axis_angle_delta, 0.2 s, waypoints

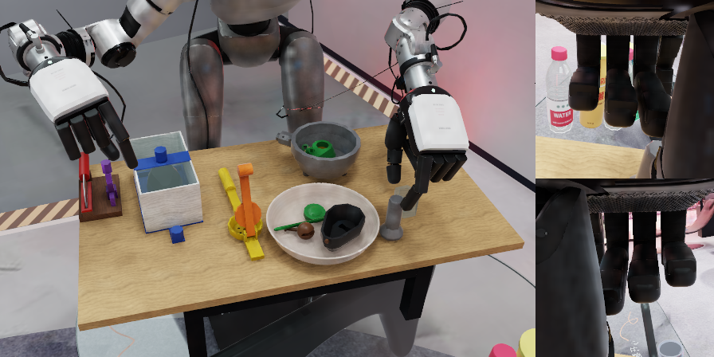R 209 -294 360, 15 39 -91, 91 31 29, 45, tips 6 83 207, -10 179 199, -14 78 131, -32 79 122, -51 87 115. L 303 134 274, -10 -55 -83, -99 15 2, 49, tips -54 -85 193, -71 -184 184, -50 -79 119, -66 -78 108, -83 -83 96. Camera 949 -281 874, -76 22 -62, 28 96 0

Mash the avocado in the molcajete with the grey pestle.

right position: 0.0 0.0 0.0; rotation: 0.49 -0.51 -0.71 0.1; gripper: 5.4; thumb: 0.0 0.1 0.0; index: 0.0 0.0 0.0; middle: 0.0 0.0 0.0
left position: 0.0 0.0 0.0; rotation: -0.71 0.31 -0.63 0.1; gripper: 5.8; thumb: 0.0 -0.1 0.0; index: 0.0 0.1 0.0; middle: 0.0 0.0 0.0; ring: 0.0 0.0 0.0
